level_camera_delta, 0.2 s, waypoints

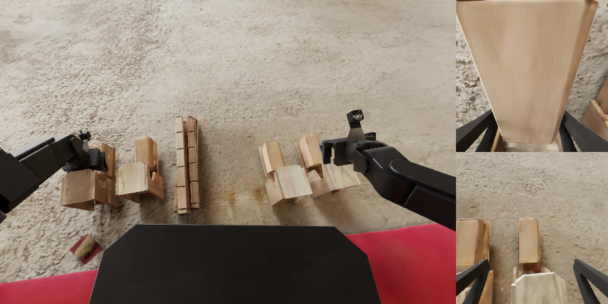R 334 513 317, 1 71 70, 98 -14 13, 94. L -464 671 297, 0 100 0, 98 0 19, 63. Base. Camera 762, 1 87 49, 100 -1 0

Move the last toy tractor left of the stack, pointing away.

R500500500500500500501 L501505501500500500459 B500500500
